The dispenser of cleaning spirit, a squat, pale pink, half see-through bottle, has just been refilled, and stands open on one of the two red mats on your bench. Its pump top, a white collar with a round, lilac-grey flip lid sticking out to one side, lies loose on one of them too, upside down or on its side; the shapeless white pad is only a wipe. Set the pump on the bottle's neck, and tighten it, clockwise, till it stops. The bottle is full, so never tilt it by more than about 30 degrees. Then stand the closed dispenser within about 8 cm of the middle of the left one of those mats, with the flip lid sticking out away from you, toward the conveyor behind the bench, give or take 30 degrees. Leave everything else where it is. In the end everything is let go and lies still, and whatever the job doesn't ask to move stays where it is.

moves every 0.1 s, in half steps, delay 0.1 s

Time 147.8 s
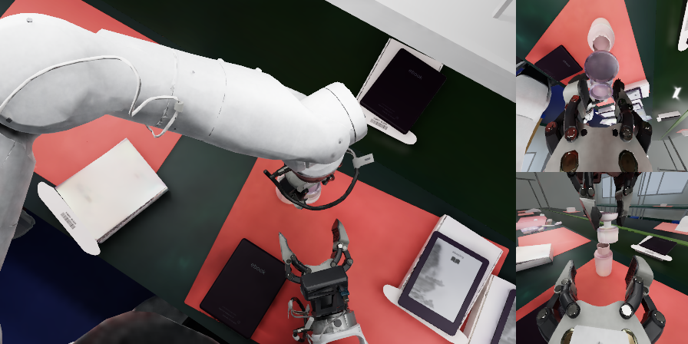C575 R523720289476497597597503524094e527698152 L523710298504600496586499551040e450608302

R504504499 L504504502506498506490
hold
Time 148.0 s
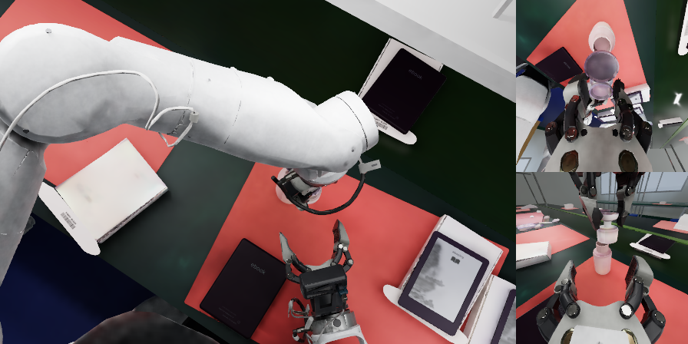C575 R523721289477499597597502523094e527698152 L523711298500600499585500552040e453608301

hold
hold
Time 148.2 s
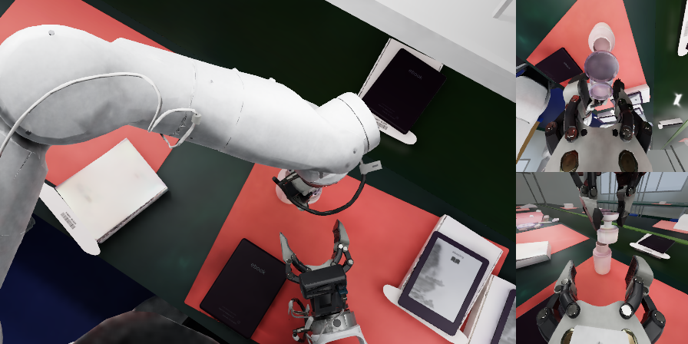C575 R523721289477499597597502523094e527698152 L524711298500600500585500552040e454608301

L492506517
L482512531504500502490
L476520535
